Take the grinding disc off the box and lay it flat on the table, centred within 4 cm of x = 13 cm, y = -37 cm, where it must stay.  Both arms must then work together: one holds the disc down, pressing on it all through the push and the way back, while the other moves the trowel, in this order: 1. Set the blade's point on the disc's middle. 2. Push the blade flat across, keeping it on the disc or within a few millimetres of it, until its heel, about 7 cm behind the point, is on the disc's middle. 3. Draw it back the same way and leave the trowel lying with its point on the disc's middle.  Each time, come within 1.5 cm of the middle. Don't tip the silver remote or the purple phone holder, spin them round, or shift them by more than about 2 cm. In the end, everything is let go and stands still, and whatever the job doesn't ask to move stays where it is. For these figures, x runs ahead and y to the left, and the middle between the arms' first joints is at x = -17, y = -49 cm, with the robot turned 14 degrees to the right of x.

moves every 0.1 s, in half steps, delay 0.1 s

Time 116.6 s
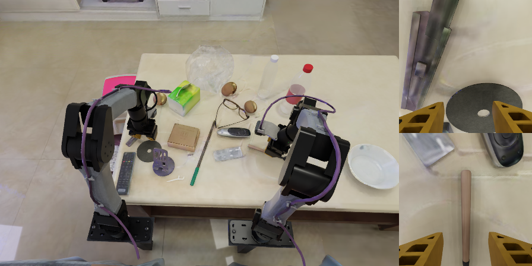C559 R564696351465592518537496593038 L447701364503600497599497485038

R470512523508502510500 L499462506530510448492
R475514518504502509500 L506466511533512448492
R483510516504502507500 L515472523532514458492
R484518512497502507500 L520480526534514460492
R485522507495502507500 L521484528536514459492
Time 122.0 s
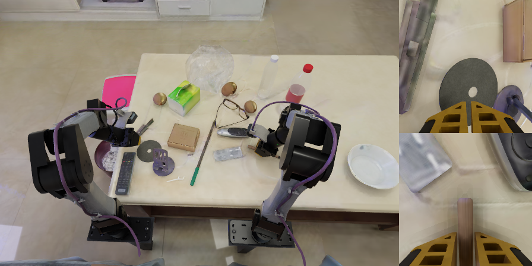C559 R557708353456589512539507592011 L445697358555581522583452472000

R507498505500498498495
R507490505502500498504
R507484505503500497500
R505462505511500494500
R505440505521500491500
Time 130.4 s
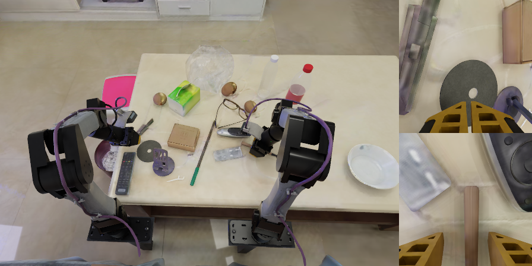C559 R554707355461591511540506591037 L445697359554581523583452472000

R504504509
R504504509
R504504509
R504504509
R504504507
R503504503
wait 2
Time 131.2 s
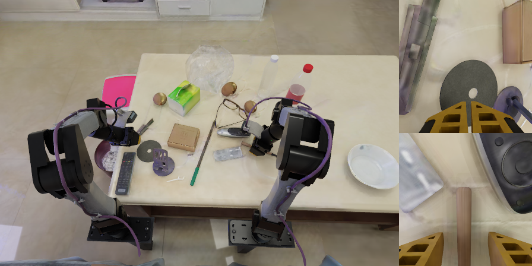C559 R554707357461591511540506591037 L445697359554581523583452472000

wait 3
R499502496
R499502496
R499502496
R499502496
R499502494498500500464
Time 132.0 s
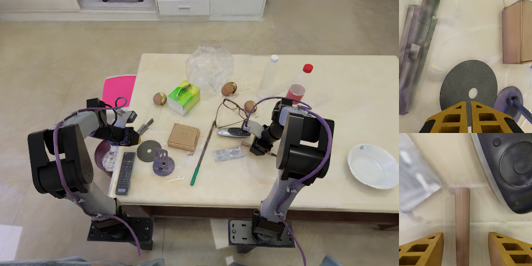C559 R554707357461591511540506591037 L445697359554581523583452472000

R499502496498500500464
R499500496498500500485
R501500496500500500490
R501500496500500500490
R499500496500500500490
R499492496502500500490
R501484496504500499490
R499474496510500498490
R499462496514500497490
R499452496518500496490
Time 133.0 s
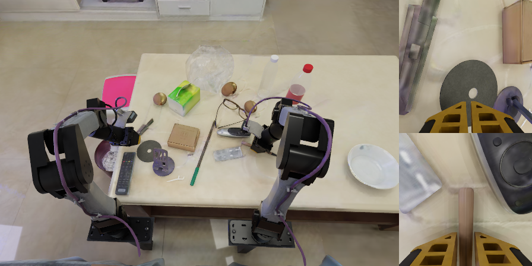C559 R554707357461591511540506591011 L445697359554581523583452472000

R499446494520500496490
R498456492516500497490
R498466490512500497490
R498478490508500498490
R497484488
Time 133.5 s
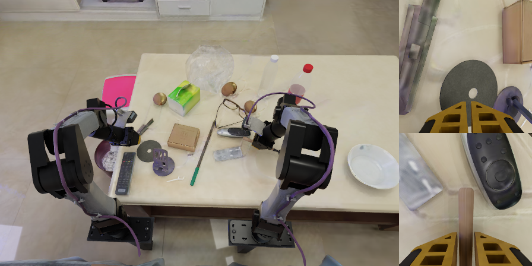C559 R554701358463591519540497592011 L445697359554581523583452472000

R497486488
R497486488
R497486488
R499486494
R500492498
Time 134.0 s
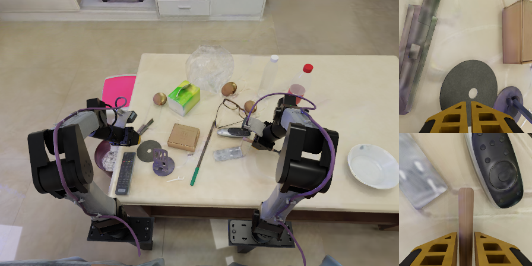C559 R554699357463591521540496591011 L445697359554581523583452472000

hold
hold
hold
hold
hold
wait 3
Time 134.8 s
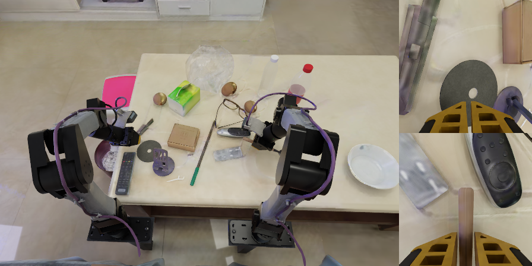C559 R554699357463591521540495591011 L445697359554581523583452472000

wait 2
R500490500504500499490 L500500500500500500490
R500478500508500498490
R498452502518502496490
R497432505523502495490
R483424508522512497490
